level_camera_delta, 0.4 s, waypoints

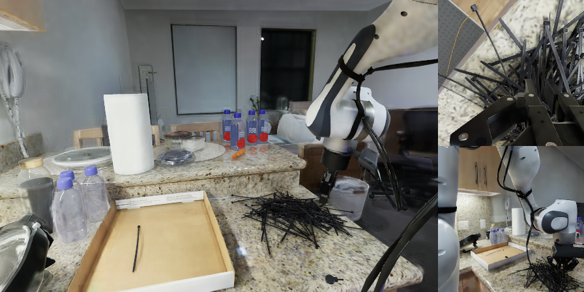R 329 345 662, -13 99 8, -59 -1 -81, 17. Camera 408, -1 24 97, 100 2 0

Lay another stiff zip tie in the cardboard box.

R506532504502500499499
